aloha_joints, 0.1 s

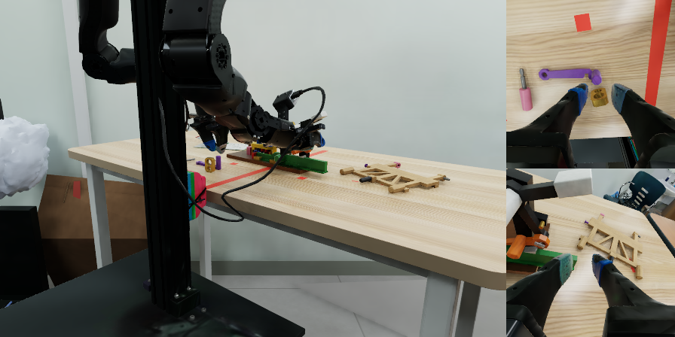R joints -15 4 -17 75 -8 -30 7, 301 -160 86, 93 -23 -29, -12 -93 35, 21. L joints -10 -25 49 97 -27 43 68, 223 78 53, 25 -2 -97, -10 -100 0, 28. Camera -400 -547 230, 75 61 -25, 63 -77 0
[-0.167, -0.429, 0.862, 1.701, -0.480, 0.743, 1.193, 0.30, -0.264, 0.074, -0.293, 1.317, -0.133, -0.531, 0.121, 0.23]

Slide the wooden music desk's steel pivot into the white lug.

[-0.156, -0.416, 0.850, 1.644, -0.504, 0.709, 1.135, 0.29, -0.264, 0.074, -0.293, 1.317, -0.133, -0.531, 0.121, 0.21]
